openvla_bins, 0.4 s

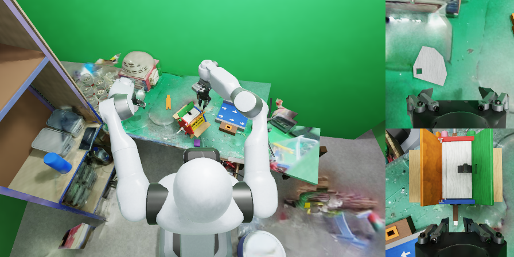R 57 -132 1330, -7 55 83, -72 -60 33, 28. L -360 -135 1407, 1 28 96, 99 15 -6, 89. Camera 1247, 1 -48 -88

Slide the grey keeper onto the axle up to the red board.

128 128 128 128 128 128 80 108 120 141 132 105 135 255
